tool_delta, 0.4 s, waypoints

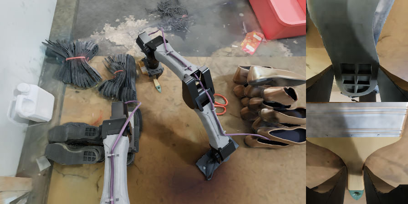R 6 807 415, -7 99 11, 93 2 36, 23. L -109 732 40, -4 100 -6, 100 4 4, 55. Camera 821, 0 95 33, 100 0 0

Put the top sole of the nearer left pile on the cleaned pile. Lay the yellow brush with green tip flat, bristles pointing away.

R499503498497501502477 L501501508500498500459
